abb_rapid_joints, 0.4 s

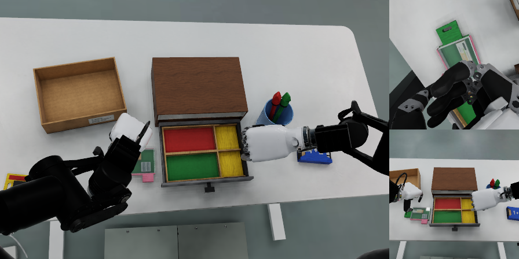R joints 88 -31 -28 76 -127 -28 29, 379 -99 92, -13 -1 -99, -8 100 0, 18, tips -45 125 182, -48 166 202, -49 123 148, -68 130 138, -87 137 128. L joints -81 47 17 -108 82 -11 34, 375 201 102, -19 -11 -98, 92 -38 -13, 48, tips 36 105 189, 38 186 200, 43 125 148, 65 130 140, 85 134 133. Camera 136 203 911, 34 -17 -92, -4 -99 17
T_ROB_R: MoveAbsJ [88.4,-31.5,-27.5,75.7,-127.4,-27.7,29.3], vmax, fine, tool0;
T_ROB_R: g_MoveTo 18.2;
T_ROB_R: Set_thumb [-44.6,125.4,182.2];
T_ROB_R: Set_index [-47.9,166.4,202.2];
T_ROB_R: Set_middle [-49.2,123.3,148.4];
T_ROB_R: Set_ring [-68.2,129.9,137.6];
T_ROB_R: Set_little [-87.5,136.5,127.8];
T_ROB_L: MoveAbsJ [-81.2,46.5,16.8,-108.4,81.7,-10.6,33.6], vmax, fine, tool0;
T_ROB_L: g_MoveTo 47.6;
T_ROB_L: Set_thumb [36.0,105.1,189.0];
T_ROB_L: Set_index [37.8,186.4,199.7];
T_ROB_L: Set_middle [43.3,125.0,147.7];
T_ROB_L: Set_ring [64.5,130.0,140.3];
T_ROB_L: Set_little [85.4,134.0,132.8];

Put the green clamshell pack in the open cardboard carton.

T_ROB_R: MoveAbsJ [88.5,-31.5,-27.5,75.7,-127.3,-27.7,29.3], vmax, fine, tool0;
T_ROB_R: g_MoveTo 24.4;
T_ROB_R: Set_thumb [-44.5,125.6,182.1];
T_ROB_R: Set_index [-48.0,165.9,202.1];
T_ROB_R: Set_little [-87.4,136.5,127.8];
T_ROB_L: MoveAbsJ [-59.5,49.3,14.7,-103.2,82.0,18.3,40.9], vmax, fine, tool0;
T_ROB_L: g_MoveTo 64.3;
T_ROB_L: Set_thumb [35.7,101.4,188.8];
T_ROB_L: Set_index [37.0,191.6,198.7];
